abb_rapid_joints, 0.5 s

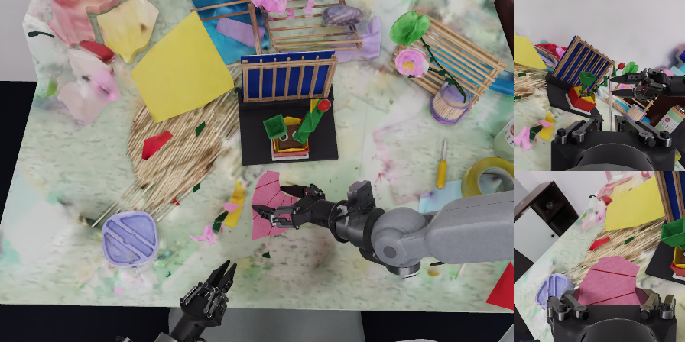R joints 41 41 -120 122 116 20 7, 406 -17 171, 44 68 -59, 49 -73 -47, 83. L joints 89 -32 13 -115 -56 -32 1, 281 73 158, 78 -61 -12, -45 -69 57, 19. Camera 124 37 1326, 28 -3 -96, -11 -99 0
T_ROB_R: MoveAbsJ [40.9,41.3,-120.1,121.8,116.3,19.7,6.6], vmax, fine, tool0;
T_ROB_R: g_MoveTo 83.4;
T_ROB_L: MoveAbsJ [89.1,-32.0,12.8,-115.4,-55.6,-31.8,0.9], vmax, fine, tool0;
T_ROB_L: g_MoveTo 19.2;

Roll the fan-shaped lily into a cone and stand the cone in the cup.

T_ROB_R: MoveAbsJ [40.3,41.2,-119.7,121.8,116.3,20.4,6.4], vmax, fine, tool0;
T_ROB_R: g_MoveTo 68.7;
T_ROB_L: MoveAbsJ [87.9,-37.7,10.3,-114.6,-53.9,-25.8,0.8], vmax, fine, tool0;
T_ROB_L: g_MoveTo 20.2;
